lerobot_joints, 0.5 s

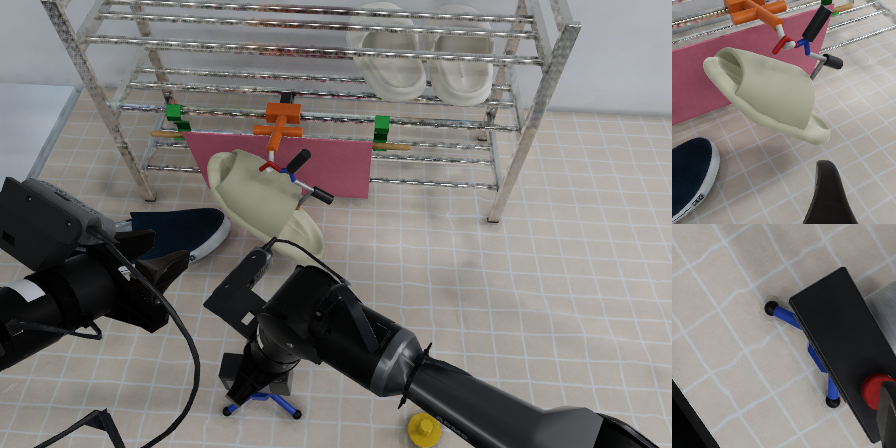R joints 59 116 -105 1 66 1, 235 116 151, 14 27 -95, 87 -50 -1, 0. L joints 1 51 -57 -36 49 40, 272 210 326, 76 -41 -50, -47 -88 0, 40. Camera 10 11 764, 58 5 -81, 8 -100 0
{"right_j1.pos": 59.4, "right_j2.pos": 115.6, "right_j3.pos": -104.6, "right_j4.pos": 0.6, "right_j5.pos": 66.3, "right_j6.pos": 0.7, "right_grip.pos": 0, "left_j1.pos": 0.7, "left_j2.pos": 50.9, "left_j3.pos": -57.4, "left_j4.pos": -35.7, "left_j5.pos": 48.9, "left_j6.pos": 40.1, "left_grip.pos": 40}

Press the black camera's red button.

{"right_j1.pos": 59.4, "right_j2.pos": 115.4, "right_j3.pos": -101.2, "right_j4.pos": 0.7, "right_j5.pos": 62.7, "right_j6.pos": 0.7, "right_grip.pos": 0, "left_j1.pos": 0.5, "left_j2.pos": 50.9, "left_j3.pos": -57.4, "left_j4.pos": -35.7, "left_j5.pos": 48.9, "left_j6.pos": 40.1, "left_grip.pos": 40}
